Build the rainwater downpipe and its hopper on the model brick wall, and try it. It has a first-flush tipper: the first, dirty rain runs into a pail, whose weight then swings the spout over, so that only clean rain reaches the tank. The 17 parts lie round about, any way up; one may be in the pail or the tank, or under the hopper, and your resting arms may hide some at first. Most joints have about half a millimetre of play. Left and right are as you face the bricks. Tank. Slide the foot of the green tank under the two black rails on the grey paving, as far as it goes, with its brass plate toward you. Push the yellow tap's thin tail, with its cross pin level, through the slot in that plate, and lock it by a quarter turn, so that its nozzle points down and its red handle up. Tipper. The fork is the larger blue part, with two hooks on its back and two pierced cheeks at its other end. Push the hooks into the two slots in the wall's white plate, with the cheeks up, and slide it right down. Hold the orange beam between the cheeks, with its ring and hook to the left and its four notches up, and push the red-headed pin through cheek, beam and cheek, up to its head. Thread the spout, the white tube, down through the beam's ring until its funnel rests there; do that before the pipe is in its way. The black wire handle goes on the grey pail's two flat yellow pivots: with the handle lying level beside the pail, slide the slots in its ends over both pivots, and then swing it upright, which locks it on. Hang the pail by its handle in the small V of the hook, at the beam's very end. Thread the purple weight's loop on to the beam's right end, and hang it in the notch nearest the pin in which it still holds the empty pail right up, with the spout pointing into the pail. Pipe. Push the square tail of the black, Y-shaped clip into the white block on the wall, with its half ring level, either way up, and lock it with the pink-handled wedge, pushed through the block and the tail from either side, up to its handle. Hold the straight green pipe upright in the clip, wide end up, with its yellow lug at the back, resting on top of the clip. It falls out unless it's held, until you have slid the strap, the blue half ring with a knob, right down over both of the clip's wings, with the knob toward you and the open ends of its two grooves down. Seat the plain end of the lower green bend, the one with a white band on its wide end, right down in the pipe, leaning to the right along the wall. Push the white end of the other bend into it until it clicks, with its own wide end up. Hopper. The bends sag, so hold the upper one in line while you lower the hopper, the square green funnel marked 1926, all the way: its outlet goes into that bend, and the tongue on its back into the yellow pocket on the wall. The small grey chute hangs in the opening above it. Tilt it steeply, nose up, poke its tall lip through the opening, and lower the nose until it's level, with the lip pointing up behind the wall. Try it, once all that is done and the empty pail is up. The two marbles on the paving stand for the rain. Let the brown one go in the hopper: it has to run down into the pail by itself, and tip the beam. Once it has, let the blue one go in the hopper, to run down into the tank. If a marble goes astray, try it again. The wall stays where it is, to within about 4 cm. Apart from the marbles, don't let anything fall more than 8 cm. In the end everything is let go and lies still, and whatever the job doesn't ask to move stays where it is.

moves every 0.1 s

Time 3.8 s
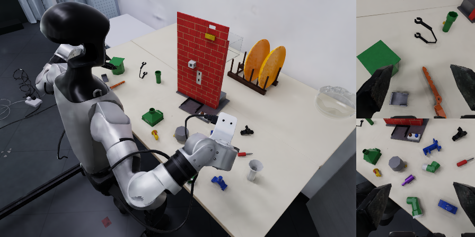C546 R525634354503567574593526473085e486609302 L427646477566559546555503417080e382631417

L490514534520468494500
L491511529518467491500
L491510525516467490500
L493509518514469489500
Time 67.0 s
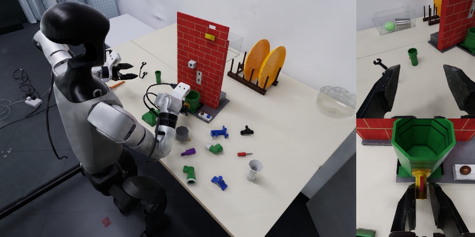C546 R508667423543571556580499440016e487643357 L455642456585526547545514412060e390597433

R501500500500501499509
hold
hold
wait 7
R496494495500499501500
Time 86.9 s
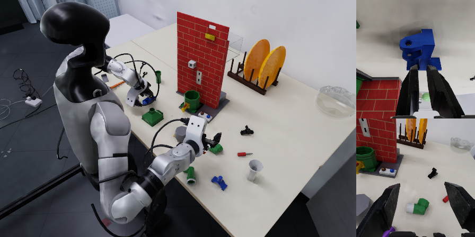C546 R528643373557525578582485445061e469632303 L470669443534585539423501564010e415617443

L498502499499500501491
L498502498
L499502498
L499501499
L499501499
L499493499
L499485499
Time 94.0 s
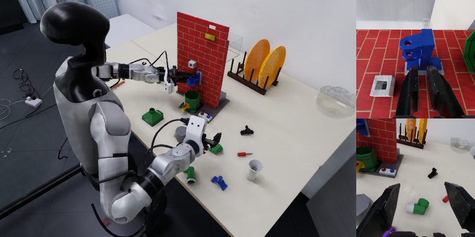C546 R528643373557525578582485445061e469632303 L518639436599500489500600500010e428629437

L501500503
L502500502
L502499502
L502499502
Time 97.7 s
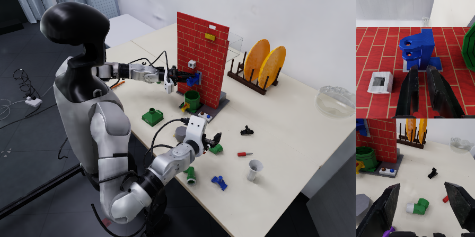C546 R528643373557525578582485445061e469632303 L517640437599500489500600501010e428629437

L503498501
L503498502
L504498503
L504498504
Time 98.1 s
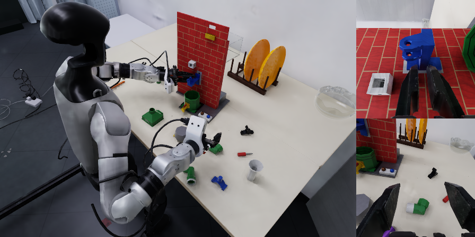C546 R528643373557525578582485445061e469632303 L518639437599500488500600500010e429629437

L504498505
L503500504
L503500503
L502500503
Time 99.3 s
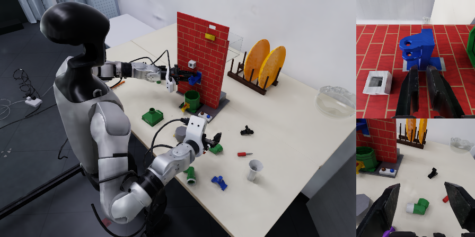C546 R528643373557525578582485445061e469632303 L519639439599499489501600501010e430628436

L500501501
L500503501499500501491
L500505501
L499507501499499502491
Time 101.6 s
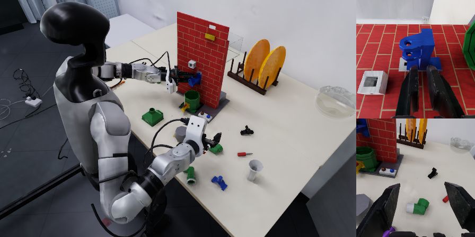C546 R528643373557525578582485445061e469632303 L519641439599500489500600500010e431628436

hold
hold
hold
hold
L500500501500500501514
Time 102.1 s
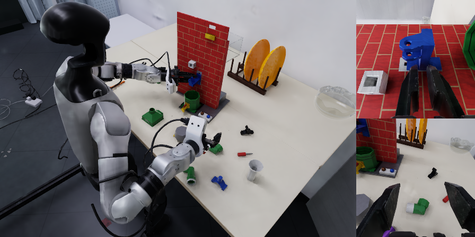C546 R528643373557525578582485445061e469632303 L519641439599499489501600500011e431629436

L500500501500500501510
L500500500500500501507
hold
hold
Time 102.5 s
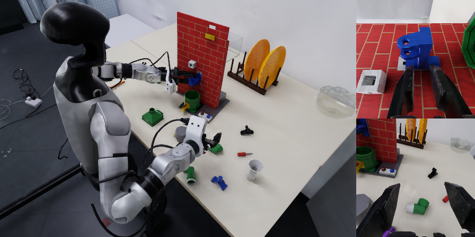C546 R528643373557525578582485445061e469632303 L519641439599500489500600501020e431628436

hold
hold
hold
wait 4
L490500501
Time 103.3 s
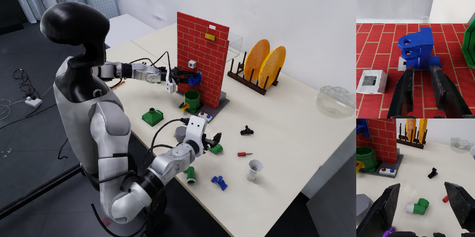C546 R528643373557525578582485445061e469632303 L519641439599500489500600501020e431628436

L480500503
L472503503501501501500
L470505500501504502500
L464512508505507507500
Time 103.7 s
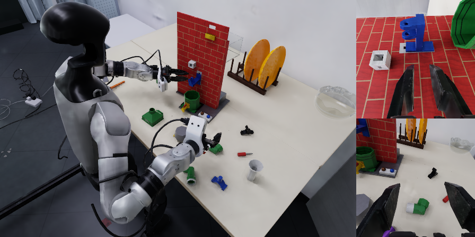C546 R528643373557525578582485445061e469632303 L509642443600503491498600504020e421627439

L459519514508509512500
L451523520509509516509
L446525522508509518509
L442519522506506517505
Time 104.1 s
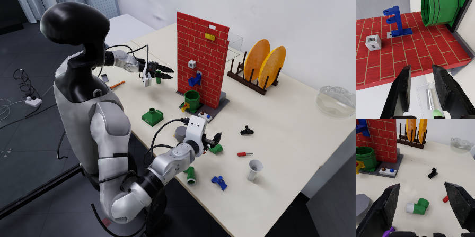C546 R528643373557525578582485445061e469632303 L492646452597521484482597517028e413619442

L439516522505504516500
L437509520504502514500
L435508519503501515500
L433503516504500515500
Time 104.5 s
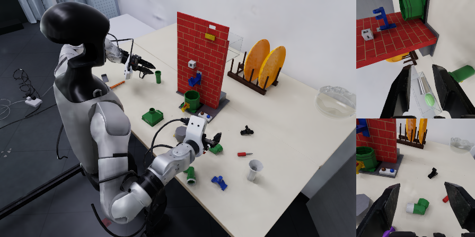C546 R528643373557525578582485445061e469632303 L471646461592536485468591526028e404610441

L432500514504499516500
L432496509506500518500
L433493505507502520500
L435494498512506526500
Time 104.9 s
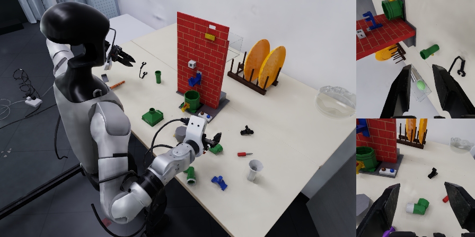C546 R528643373557525578582485445061e469632303 L448641466583555490452579537028e396599438

L439496493514509531500
L448506489516513535500
L455516488515514536500
L455531487515512537500
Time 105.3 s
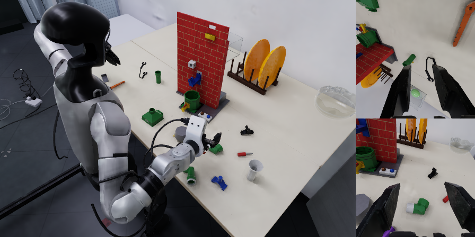C546 R528643373557525578582485445061e469632303 L433642462555583494436547560028e392590432

L454539486515510537500
L456544483512502533500
L459545480509496527500
L465537482506492520500
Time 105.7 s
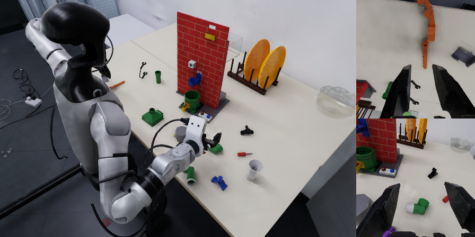C546 R528643373557525578582485445061e469632303 L420655457523597507428512568028e390586428

L471530485504492515500
L479518492501494510500
L484510496499496506500
L487505498499497505500
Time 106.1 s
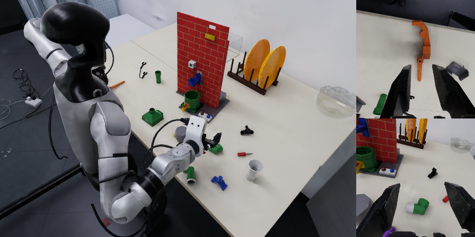C546 R528643373557525578582485445061e469632303 L417659454516598511424505565028e389585427

L488505498499498504500
L488505498499498504500
L487504498498498504500
L490503500499499504500
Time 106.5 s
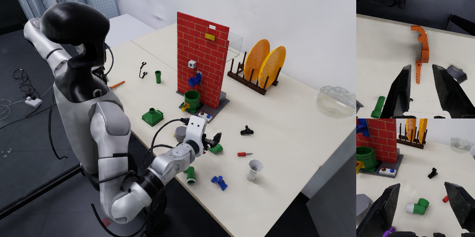C546 R528643373557525578582485445061e469632303 L416660454514598511423504564028e389585427

L493501500
L496501500
hold
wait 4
L501507501
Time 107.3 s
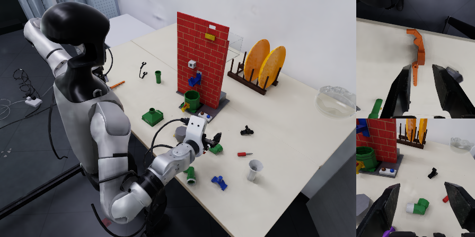C546 R528643373557525578582485445061e469632303 L414661454512599510423503564028e389585428

L502513501
L502517502
L501518503501499500500
L501518503
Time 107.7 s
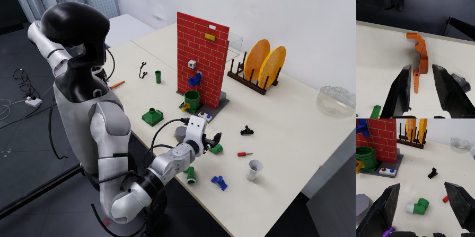C546 R528643373557525578582485445061e469632303 L415667454512599510423503564028e390588430

L500517503502499501500
L500511502
L500505502
L500501501500500500472
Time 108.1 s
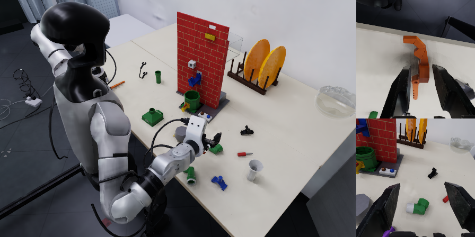C546 R528643373557525578582485445061e469632303 L415670454511599511422501563028e391591432

L500500500500500500472
L500500499500500500486
L501500499500500499489
L500500498499500499489
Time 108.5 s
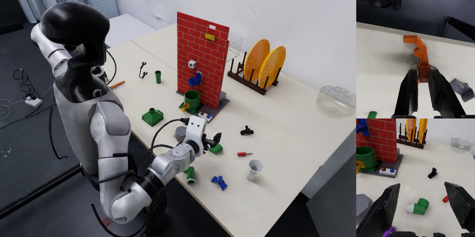C546 R528643373557525578582485445061e469632303 L415670455511599512422501563012e391591432

L500500499499500500489
hold
hold
hold
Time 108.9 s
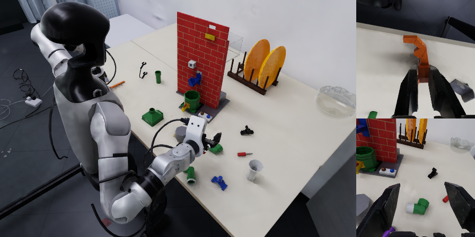C546 R528643373557525578582485445061e469632303 L415670455511599511422501563012e391590431

hold
L501492500
L500484500
L500479501
L501479499
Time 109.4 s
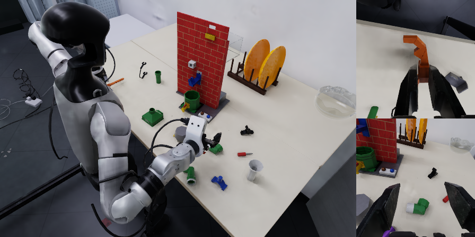C546 R528643373557525578582485445061e469632303 L415665455510599512423500563012e390588430

L502487499
L502494499
L502498500
L502498500
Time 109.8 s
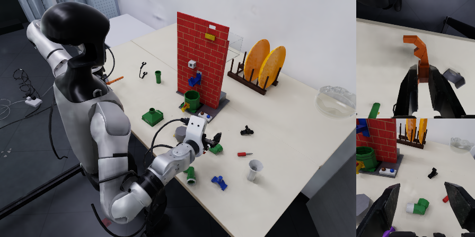C546 R528643373557525578582485445061e469632303 L415663455510599511423501563012e390587429

L502499500
L502499501
hold
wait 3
R497500502498496495500 L510496497499499498490
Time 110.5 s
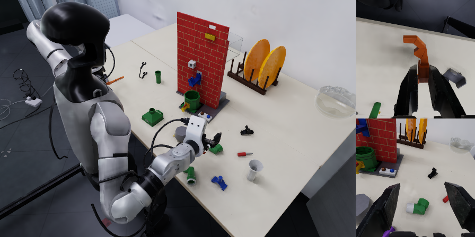C546 R528643373557524578582485445061e469632303 L416663454511599511423501563012e390587429

R495500505496493490500 L520494494498499496490
R490500509493488481464 L536489488496498494490
R486500512491484475464 L547486483494498493490
R483500515489480470478 L555479478494502491490
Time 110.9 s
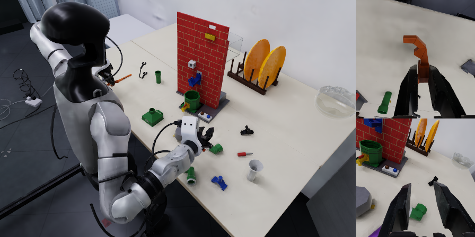C546 R526643375552519583583467456029e469632303 L426659452516598509421507561012e391589431

R482500516488479468495 L555475475494505491490
R481500517488478467500 L553472471496510492490
R480500517488478467500 L552470467497514492490
R480501516488478468500 L549474462499518490490
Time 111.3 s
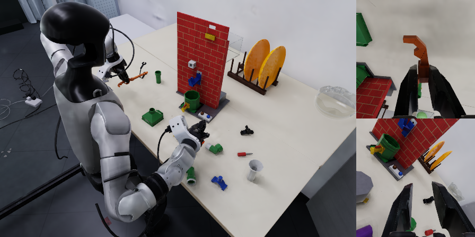C546 R519642382534514593567427486025e473631304 L447649442528596502431519570012e396595437

R480501515488478468500 L548480457500520488490
R481501515489478468500 L547491455501521484490
R481501515489478468500 L548498454500521480490
R482502515489479468500 L548503455500519475490
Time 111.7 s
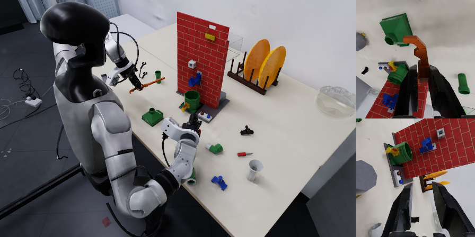C546 R513642387514517598533406512025e479630306 L463647427545589492455531584012e403602441

R482502514489479468500 L550503455498517472490e518537507
R483502514488480469500 L552501457497511469490e520547503
R484502514488480469500 L556498461497506467490
R483501514489480468500 L552497465500501473490
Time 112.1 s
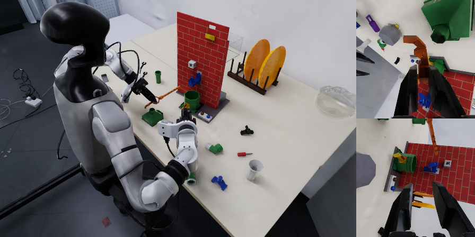C546 R507641392498528596490404528025e486627309 L481649411571568480479547586012e410618441

R483502514489479468500 L546500466502499480490
R484502512489481470500 L533503473504499488490
R485503511489482472500 L524504481504499492490
R488503509492486479500 L513501491503499496490
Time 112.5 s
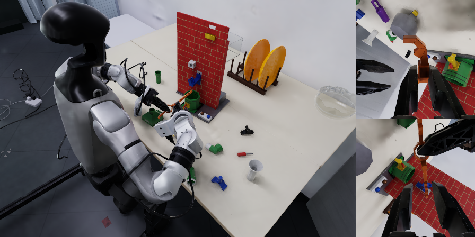C546 R501642397488542590450419531025e493624313 L492651402579558482485548587012e420629438

R492502507494489484500 L506498495501500497490
R496502503496495491500 L502496497
R499501501498498496500 L502495496
L502496496
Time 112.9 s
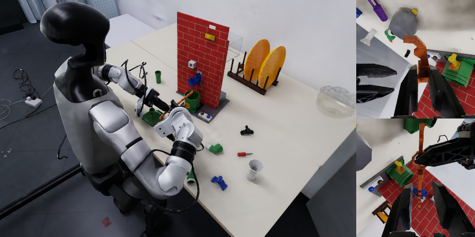C546 R499642398486547587439427530025e495623315 L493652402580558483484547587012e421630437

R502499500 L501496495
R502498501 L501496496
R502498501 L501497496
R502498501 L501498497
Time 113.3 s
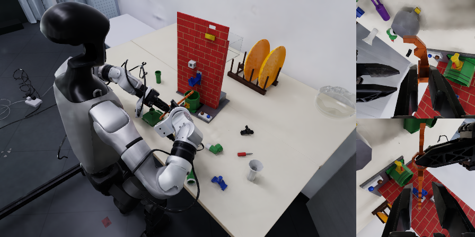C546 R499642398486547587439427530025e496623315 L493651401580557483485547587012e422630437

L500499499
hold
hold
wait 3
R499502505
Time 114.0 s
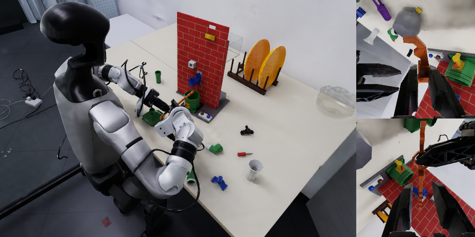C546 R499642398486547587439427530025e496623315 L493651401581556482486547587012e422630437

R498505510
R499505509
R499507508498500499500
R499507508
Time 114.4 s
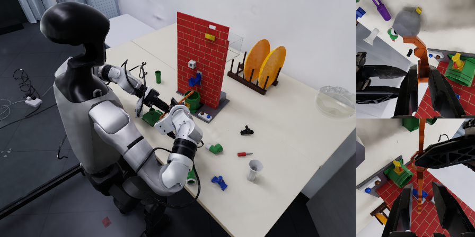C546 R499643402486547587438427530025e497625318 L493651401581557482486547587012e422630437

R498506509
R499505505
R499504505
R499504507
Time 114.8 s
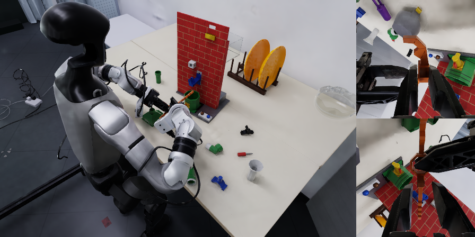C546 R498644404486548587438427531025e498626320 L493651401581557482486547587012e422630437

R499504508
R499505507
R499504504
R499502502
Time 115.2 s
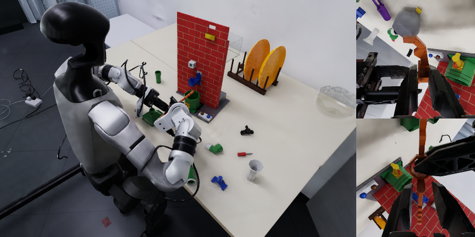C546 R498645406487548587438427531025e498628322 L493651401581557482486547587012e422630437

R500501501499500499475
R499500501500500499475
R499500501500499500489
R499501500500500500491
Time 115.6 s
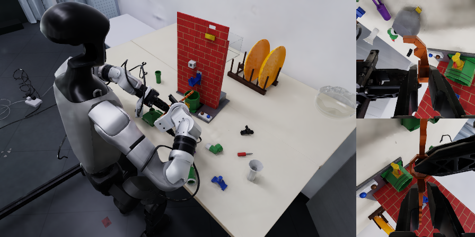C546 R498645406487549586438428531010e498628322 L493651401581556482486547587012e422630437

R499501500500500500491
R499500500500500500491
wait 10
L500499500500500500514
L500499500500500500511
L501499500501500500508
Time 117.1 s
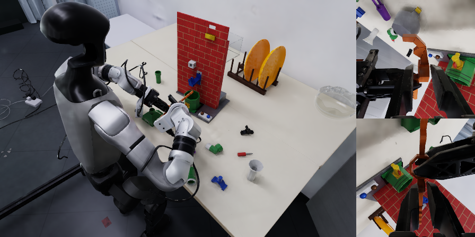C546 R498646406487549586438428531010e498628322 L493651401581557483486547587022e422630437

hold
hold
hold
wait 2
L493497501
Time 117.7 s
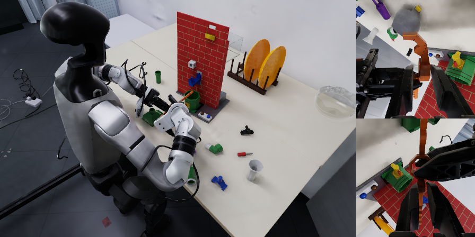C546 R498646406487549586438428531010e498628322 L493650401581557483486546587022e421629437

L487493503
L482488504
L481486504
L482487503
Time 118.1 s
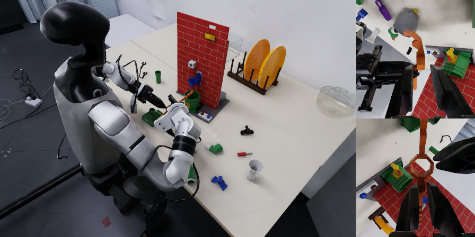C546 R498646406487549586438428531010e498628322 L487647403580557483486546588022e417626439

L484488502
L491492501
L496496500
hold
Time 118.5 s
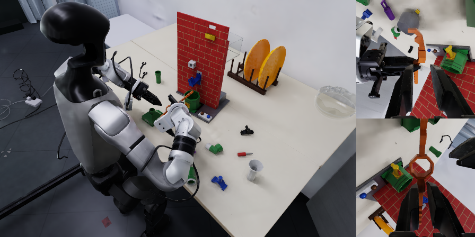C546 R498646406487549586438428531010e498628322 L484644403581556482487546588022e414624440

hold
L500501502
L500501502
L500501501
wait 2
R501500494499504506491
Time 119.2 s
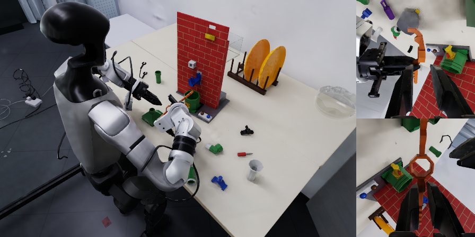C546 R498646406487548586439427531010e498628321 L484644403581556483486547587022e414624440

R502499488497507511491
R504498478495513520491
R504495473495517526491
R504493472495521532491
